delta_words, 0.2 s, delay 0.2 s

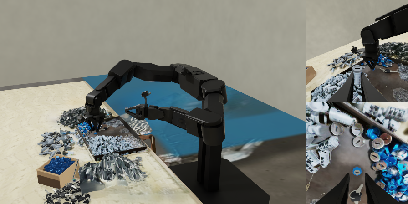R -307 775 1696, 1 100 -1, -79 1 61, 26. L -125 631 1600, -98 1 21, 21 19 96, 12. Base. Camera 802, 0 34 94, 100 0 0

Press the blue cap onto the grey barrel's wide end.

R down 6 tipaway 0 open 1 L right 0 tipaway 0 close 12 B500500500
